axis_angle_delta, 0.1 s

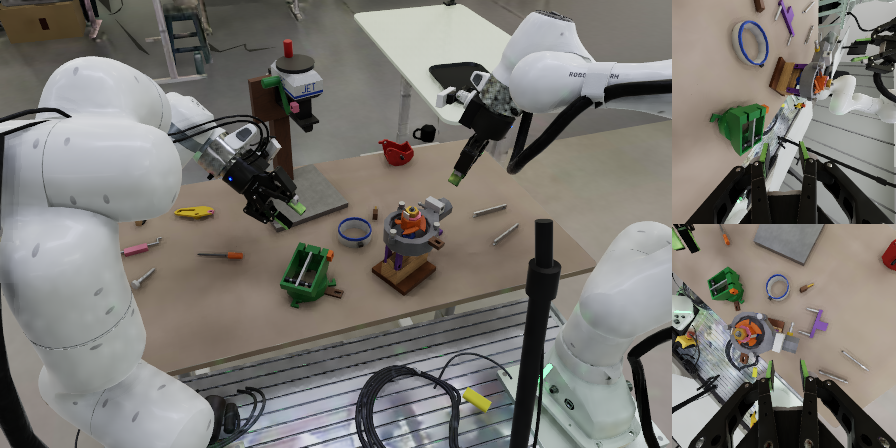R 338 -254 226, 7 31 -95, 68 -71 -18, 44. L 361 101 176, -55 -63 -56, -23 -52 82, 49. Camera -397 231 834, 72 -21 -66, -28 -96 0

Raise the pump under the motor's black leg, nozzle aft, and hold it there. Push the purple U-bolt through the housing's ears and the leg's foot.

right position: 0.7 -1.6 -0.7; rotation: 0.60 -0.25 0.76 5.9; gripper: 4.4
left position: -0.1 -2.7 -0.6; rotation: -0.90 0.43 -0.01 5.4; gripper: 4.9
